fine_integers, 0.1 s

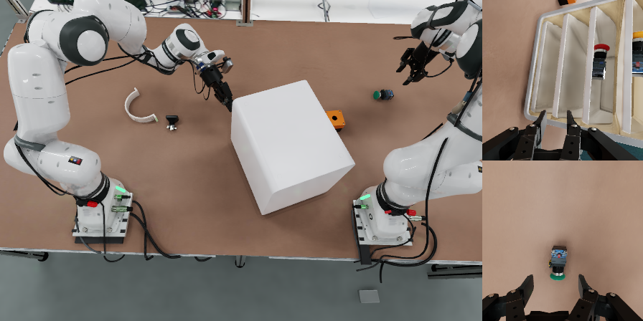R 523 -668 136, -3 11 -99, -98 -19 0, 67. L 338 49 143, -70 -58 -42, -31 -29 91, 32. Camera -303 7 1066, 41 0 -91, 3 -100 1
52300,-66793,13645,-23678,19487,1438,6657,33814,4910,14264,18675,-8534,-5731,3210

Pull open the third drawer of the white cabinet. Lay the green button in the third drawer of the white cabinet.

52170,-67334,11805,-22560,20502,1568,6634,33472,595,11926,17292,-8833,-5774,3244
